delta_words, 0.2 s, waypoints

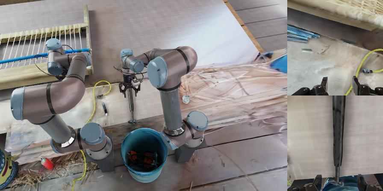R -88 1236 813, 4 90 -44, 99 1 11, 68. L -474 1113 858, 0 100 0, 88 0 48, 49. Camera 1363, 0 83 55, 100 0 0

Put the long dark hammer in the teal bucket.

R left 1 down 23 near 1 tipnear 5 tipright 1 open 1 L right 0 tipaway 0 open 1
